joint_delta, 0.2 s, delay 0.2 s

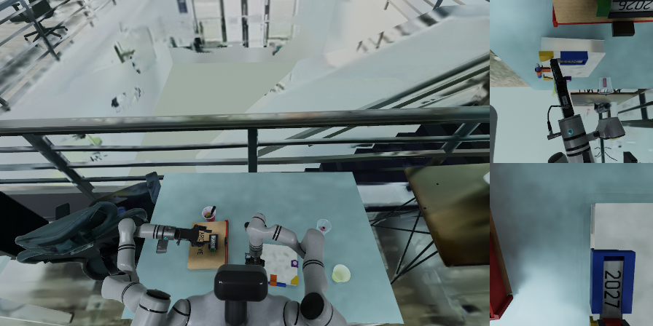R joints 65 106 -124 -79 -105 -100 254, 217 -55 72, -27 3 -96, -10 -100 0, 20. L joints -21 -87 78 61 61 104 90, 296 147 262, 0 -97 -24, 100 0 1, 43. Camera -72 -48 1233, 62 4 -78, 2 -100 -3

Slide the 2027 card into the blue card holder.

R509497504524503503481498 L500500500500500500500501
